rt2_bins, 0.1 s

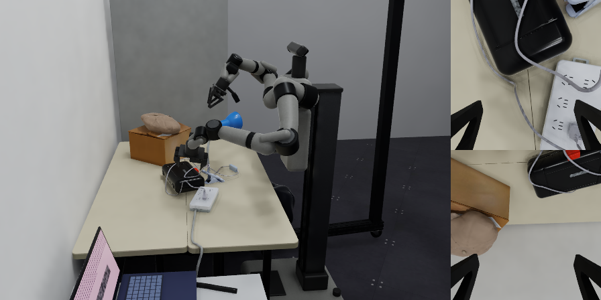R 357 -173 342, 55 1 -83, 3 100 4, 89. L 467 134 151, 10 -44 -89, -98 10 -16, 89. Camera 499 1796 828, -10 -93 -34, -99 11 0

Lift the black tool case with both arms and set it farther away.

0 128 128 128 128 128 128 3 131 129 125 128 133 141 3
